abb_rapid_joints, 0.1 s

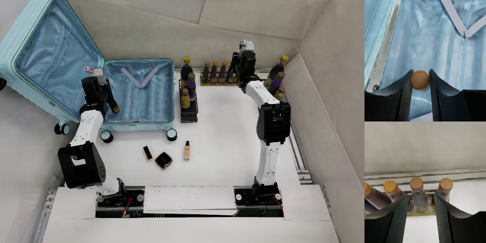R joints 6 125 102 8 8 3, 646 -265 194, 97 -5 -25, -5 -100 -1, 39. L joints 10 87 64 -4 1 0, 452 389 198, 88 15 -44, 17 -99 0, 24. Camera -151 26 953, 50 0 -87, -1 -100 -1
T_ROB_R: MoveAbsJ [5.5,125.1,102.5,8.0,8.2,2.7], vmax, fine, tool0;
T_ROB_R: g_MoveTo 39.1;
T_ROB_L: MoveAbsJ [10.0,86.9,64.3,-3.6,0.7,0.1], vmax, fine, tool0;
T_ROB_L: g_MoveTo 23.8;

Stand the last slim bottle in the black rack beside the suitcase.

T_ROB_R: MoveAbsJ [5.5,107.0,89.8,-3.3,6.0,2.6], vmax, fine, tool0;
T_ROB_R: g_MoveTo 45.9;
T_ROB_L: MoveAbsJ [9.9,84.8,79.4,-19.9,0.5,0.2], vmax, fine, tool0;
T_ROB_L: g_MoveTo 0.0;
